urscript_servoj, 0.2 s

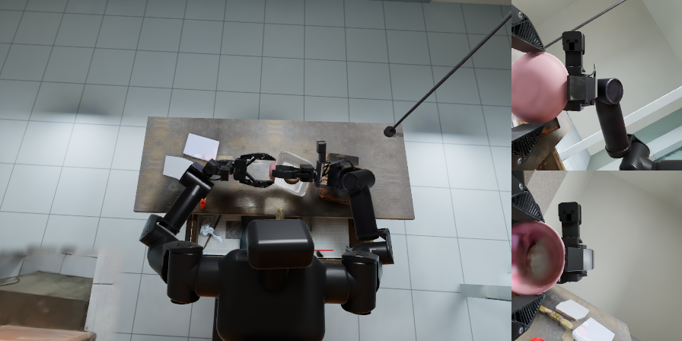R joints -18 -26 11 -99 -70 70 45, 388 0 201, 0 100 0, 50 0 -87, 82. L joints -20 34 -35 -88 21 -34 -58, 389 -17 200, 0 -100 0, -87 0 -50, 83. Camera 16 49 1312, 32 1 -95, 5 -100 1
servoj([-0.3203, -0.4573, 0.1840, -1.7287, -1.2146, 1.2158, 0.7820]) # right
rq_move(51) # right
servoj([-0.3506, 0.5877, -0.6046, -1.5362, 0.3681, -0.5852, -1.0138]) # left
rq_move(50) # left

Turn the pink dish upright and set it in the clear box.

servoj([-0.3195, -0.4574, 0.1838, -1.7308, -1.2156, 1.2161, 0.7800]) # right
rq_move(91) # right
rq_move(6) # left
